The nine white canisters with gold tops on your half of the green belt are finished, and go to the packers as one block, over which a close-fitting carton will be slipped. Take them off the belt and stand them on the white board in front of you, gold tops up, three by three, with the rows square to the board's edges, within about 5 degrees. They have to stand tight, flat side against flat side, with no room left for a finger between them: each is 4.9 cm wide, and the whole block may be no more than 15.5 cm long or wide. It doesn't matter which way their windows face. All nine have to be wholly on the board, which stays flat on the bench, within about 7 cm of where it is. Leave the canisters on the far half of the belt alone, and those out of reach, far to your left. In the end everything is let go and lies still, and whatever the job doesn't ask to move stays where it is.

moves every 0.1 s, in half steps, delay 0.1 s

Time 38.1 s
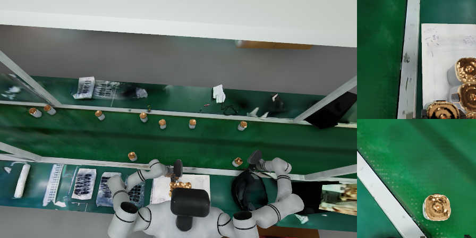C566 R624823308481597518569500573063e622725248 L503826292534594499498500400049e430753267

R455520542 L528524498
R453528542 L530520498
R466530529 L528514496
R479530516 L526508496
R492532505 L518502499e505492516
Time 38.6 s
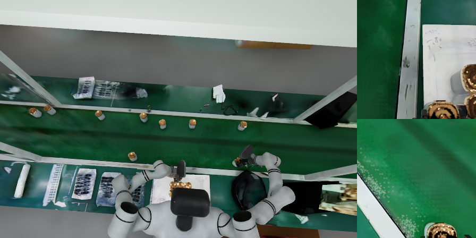C566 R615830317481596518569500573063e618729254 L509831291534594499497500400049e434754267

R492532505 L508500499e497490516
R496520500
R498506500
hold
hold
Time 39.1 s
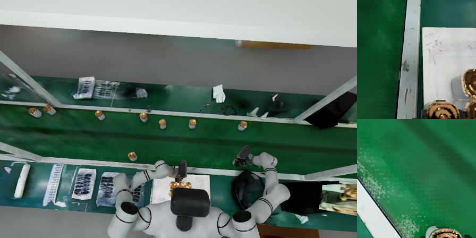C566 R614833317481596518569500573063e615731257 L510831291534594499497500400049e435753269

hold
hold
R500502498498500500474 L500500500500500500514
R500502498498500500474 L500500500500500500509
R498500500500500500482 L500500500500500500506
R500500500500500500489
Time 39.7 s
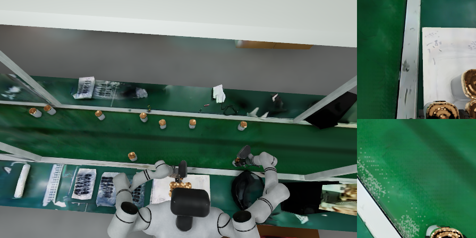C566 R613834317481597518568500573049e615731257 L510831291534594499497500400058e435753269

R502500500500502500489
R504500500500502500489
R496480498 L492488499
R490462497 L486474499
R467452491500492500490 L472456504
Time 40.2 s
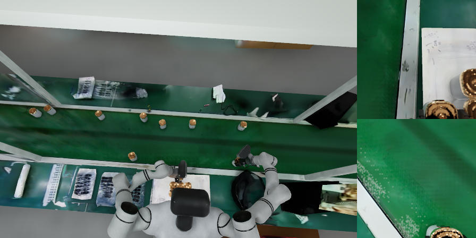C566 R612830317481596518569500572049e617730255 L509828291534594499497500400058e432752269

R448452482500488498490 L458442505
R417472473500480500490 L429460518500496502500
R401494466500474500490 L406486528500492502500
R386502461500470500490 L383502536500486502500
R381502466502466500490 L373504538500484500500
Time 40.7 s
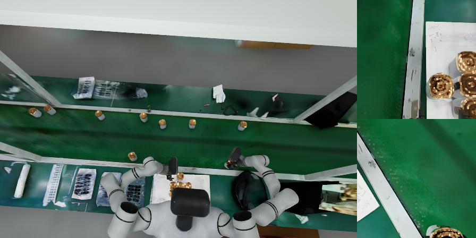C566 R590824310478597514554500584049e620727251 L491820296535594500501500400058e420746267

R379502466502464500490 L365506541500482502500
R379500466500462502490e474532520 L365508541498480502500
R377500466500462502490e466536527 L369506539498480500500
R375500466500464502490 L369506539500480500500
R373500466502466502490 L369506539500480502500
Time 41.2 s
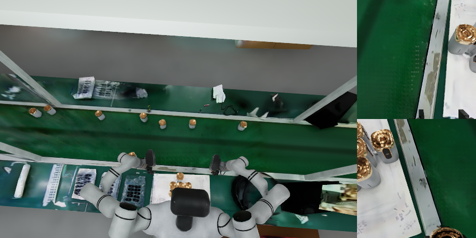C566 R560825300475597506525501597049e613733257 L458821307534594506516500401058e405738258

R375500466502468502490 L371504537498480502500
R377500464500472502490 L373504538500480500500e490488495
R381498466500476502490 L373504538500482500500e497490506
R408498473500484502490 L378506534498484500500
R432496481500494502490e455526512 L383500540500486500500
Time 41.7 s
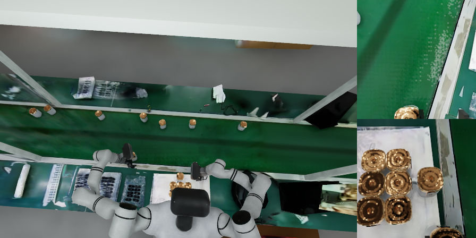C566 R532825292474597501504500600049e601739266 L424823317532594510532500405058e402733257

R467498491e476518502 L412498533500490500500
R484498495 L442498525500492498500
L479498514
L498498506
L504498502
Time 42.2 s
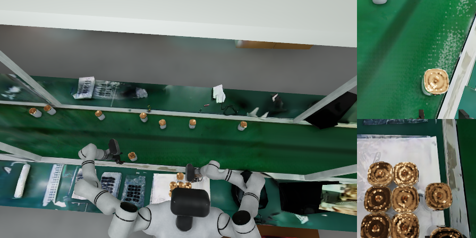C566 R528825291474597501503500600049e596742267 L410823322532594512537500407058e403730265

hold
hold
R488510501 L523506508500502500507
R478520502 L545510516500502500507
R474522500 L562520521
R474520500 L562528521
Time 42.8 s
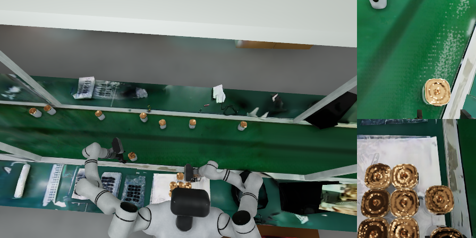C566 R525829291474597501503500600049e594743268 L417825325532594512537500407064e405732267

R476514500 L545532514
R478508500 L527532510
R486504501 L512532503
R496502500 L512532503
L508520499
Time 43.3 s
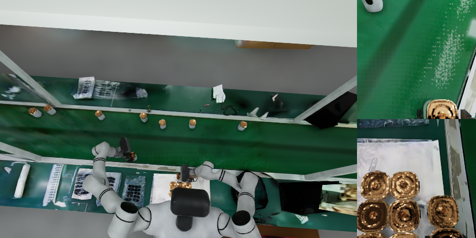C566 R521831291474596500503500600049e590745268 L423833327532594512536500407064e410735270

L506506500
hold
hold
hold
R500500502500500500514 L500502498500502500473
R500500502500500500509 L500502498500502500473
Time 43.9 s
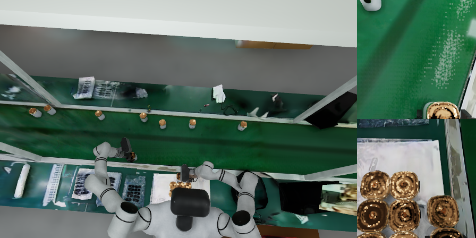C566 R521831291474596501503500600051e590745268 L424833327532594512536500407054e411736270

R500500500500500500506 L502502500500500500483
L502500500500500500489
L502500500500500500489
L500500498500500500489
R506488500 L506482498
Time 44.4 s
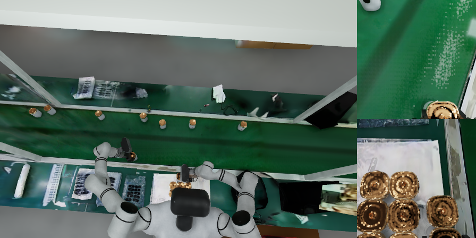C566 R521831291474596501503500600058e591744269 L424833327532594512536500407049e410736269

R512474499 L510462495
R526456502500504498500 L527452486500504502490
R536444503 L542452472500508502490
R555456512498530494500 L571474456500516500490
R570474518495556490500 L584494445500518502490
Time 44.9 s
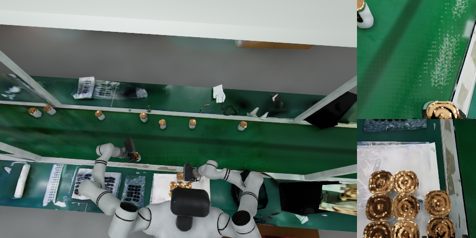C566 R528820291475597502514502599058e596741268 L436824322533594510531500405049e406736263

R572490520493564489500 L601504440500520500490
R564498521491564489500 L606504441500522500490
R560500519489564491500 L606504443500524500490
R558500517489564491500e499514484 L608502443502524500490
R560500517487564493500e499514484 L608500443502522500490e534536501
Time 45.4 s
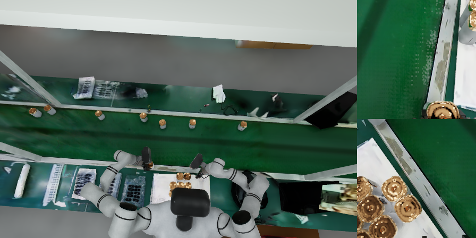C566 R545819297487599505568505573058e600741265 L462825307533594504512500401049e409741260

R553500514486564497500 L610500443500524498490e543538507
R559500515486566497500 L608502445500520498490
R564498517486566497500 L606500447502516498490
R559498515488552499500 L581498463502510498490
R553500514490540501500 L558498475
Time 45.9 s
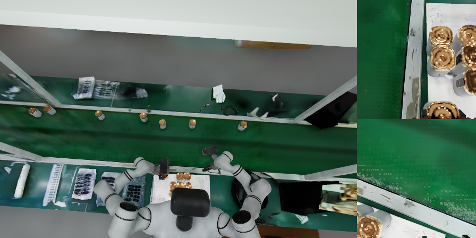C566 R559818302490599500597510524058e601743263 L488825293534594498497499400049e418749261

R531500506494522500500 L525498490
R510500499498506500500 L512498495
R500500498
hold
hold
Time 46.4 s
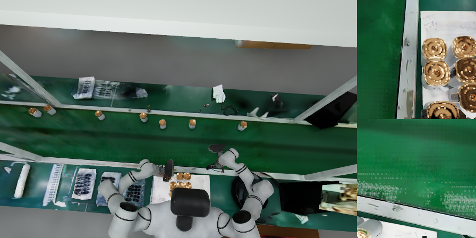C566 R563818302490599498598511514058e602742262 L491825292534594499496500400049e421751262

hold
L508508501
L518516501
L524520498
L524520500
L522514500
L520508500
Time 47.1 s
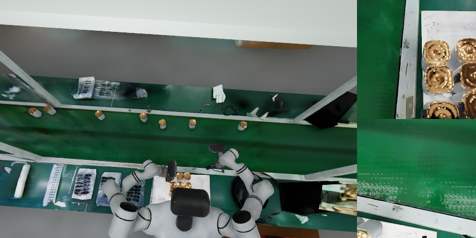C566 R563818302489599498598511514058e602742262 L495830292534594499497500400049e425753262

L520504498
L518502501
L512500501
L506500500
hold
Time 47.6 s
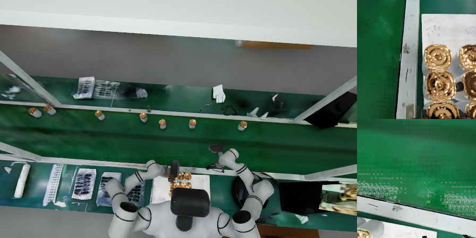C566 R563818302489599498598511514058e602742262 L499831292534594499496500400049e427754263

hold
R474504502498502502495 L502500500500500500514
R450508504497504506495 L502500500500500500509
R406512508493508515500 L494486500500500500506
R376516508490512521500 L486472499
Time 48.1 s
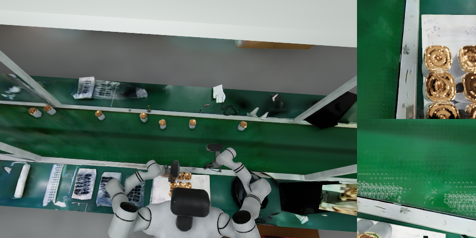C566 R554820303485599496598516509054e596743265 L499830291535594499496500400058e426753263

R356516510488510527500 L464450503
R354518510486512529500 L448436506
R372524506490510523500 L411450519500498506500
R390532501493506519500 L384470528501498508500
R433552493497502510500 L364478533499498510500
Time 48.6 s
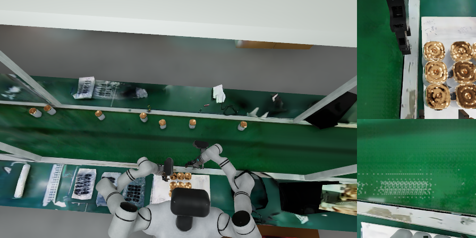C566 R522826306463592490593537497054e581747270 L483817295533594499496501400058e416746263

R467566489 L360476533499498510500
R491562485 L358476534501498510500
R495550482 L362478531499498510500
R498530478 L392484523499498508500
R498516472e515504493 L423486516e483480487
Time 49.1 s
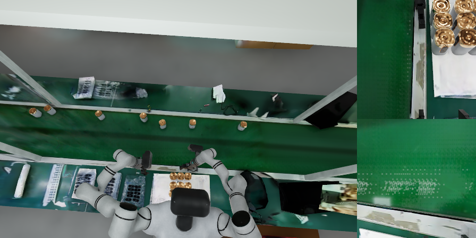C566 R518839303462592489592538497053e576750268 L451811303527596499496500400058e403735259

R498506472e522500494 L462492505e493496493
R502502476 L486498499
R502502478
R502502476
R501502484
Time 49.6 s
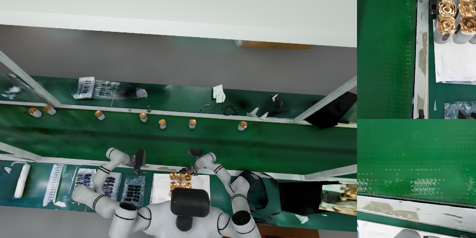C566 R517839297461592490592539497053e579752265 L447811304526596499496500400058e401733258

R503502494e504494506
Re505494508
hold
hold
hold
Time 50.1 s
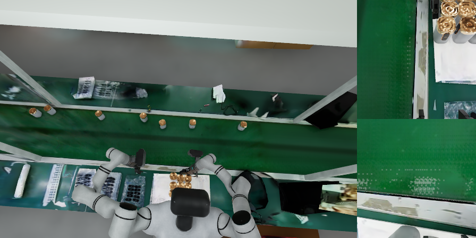C566 R517840296462592489592538497053e579751266 L447810304526597499496500400058e401733258

R499502518
R501502538
R477496540
R456496528
R445496513
R446498504e462482523
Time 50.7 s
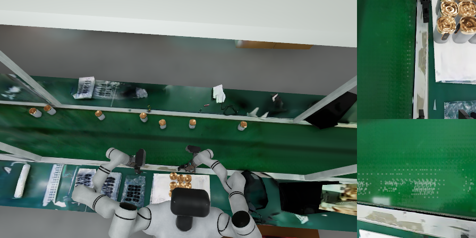C566 R512840303462592489593537497053e573748271 L446810304526597499496500400058e401733258

R457498495e475486516
R469498494
R485500485
R492500481
R498502478
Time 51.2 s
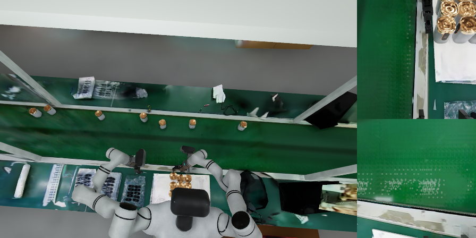C566 R504840301462592489592538497053e569747273 L446810304526597499496500400058e401733258

R502502478e518498501
R502500480e520494504
R501498486
R501500492
R502502496
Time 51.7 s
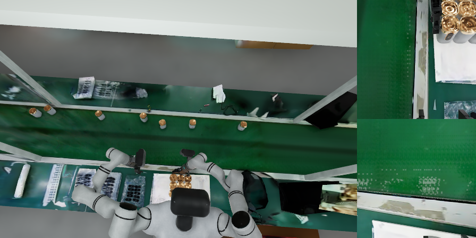C566 R504840296462592489592538497053e573747272 L446810304526597499496500400058e401733258

hold
hold
hold
R501484514500500498511
R502468530500500498511
R501432536500500500508
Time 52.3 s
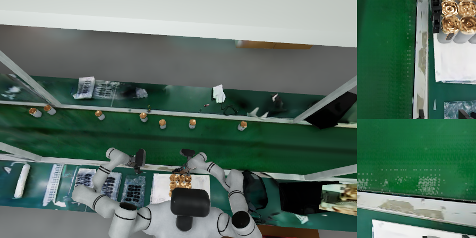C566 R505837299463592489593537497062e574745274 L446810304526597499496500400058e401733258

R503408532
R526422528505500494500
R554448520507502487500
R597468514510502479500
R626476514514504475500
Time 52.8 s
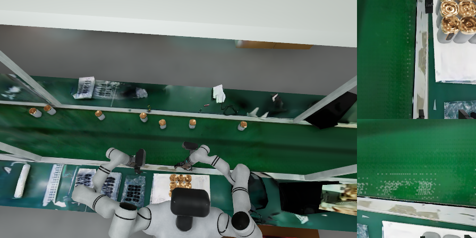C566 R514820304470595493595530497063e581737278 L446810304526597499496500400058e401733258

R640480515516504471500
R642478515515502469500
R638478513514502471500
R634478513514502473500
R603484510510502481500
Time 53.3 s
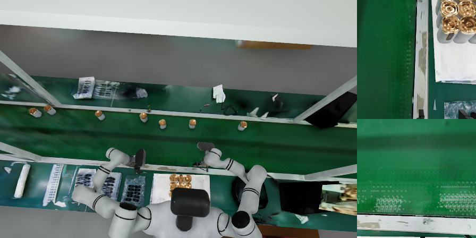C566 R549815307495600506600505497063e597731276 L446810304526597499496500400058e401733258

R575488506505500490500
R536494503
R512498501
hold
hold
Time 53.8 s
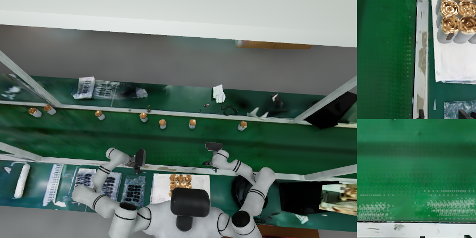C566 R559813308500600508600500497063e603728273 L446810304526597499496500400058e401733258

hold
hold
hold
hold
hold
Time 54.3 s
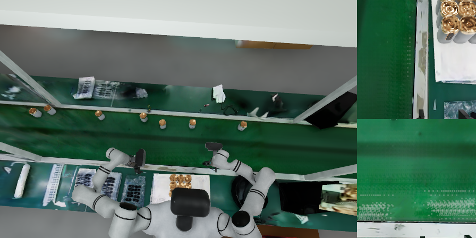C566 R559813308500600508600500497063e603728273 L446810304526597499496500400058e401733258

hold
hold
hold
hold
hold
